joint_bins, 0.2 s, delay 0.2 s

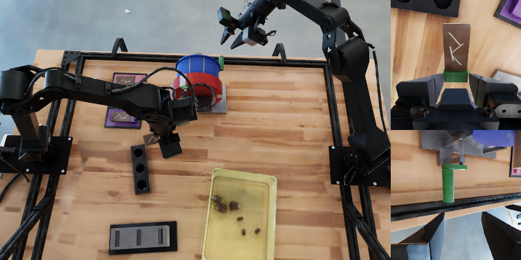R joints -54 139 127 -66 -34 -145, 361 -80 118, -19 55 -81, -2 83 56, 35. L joints 9 111 76 -48 -5 -11, 70 92 58, 10 -10 -99, 93 35 6, 37. Camera -232 -10 863, 37 3 -93, 4 -100 -1

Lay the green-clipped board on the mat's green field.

128 128 128 128 128 128 116 138 114 113 128 131 160 0
